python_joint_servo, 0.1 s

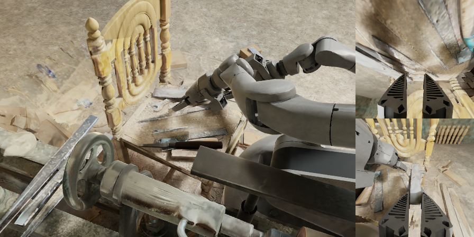R joints -84 -10 8 -137 10 -57 4, 438 -274 77, 72 5 -69, 7 -100 0, 40. L joints -16 -7 109 -56 60 -8 -50, 600 -172 53, 59 -13 -80, 23 97 2, 59. Camera 316 634 981, 22 -60 -77, -94 -34 0
right.servo_j([-1.458, -0.177, 0.145, -2.384, 0.181, -1.001, 0.075])
right.gripper.move(0.040)
left.servo_j([-0.282, -0.130, 1.905, -0.974, 1.054, -0.139, -0.881])
left.gripper.move(0.059)

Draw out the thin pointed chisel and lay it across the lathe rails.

right.gripper.move(0.000)
left.servo_j([-0.218, -0.155, 1.879, -0.934, 1.105, -0.154, -0.884])
left.gripper.move(0.061)
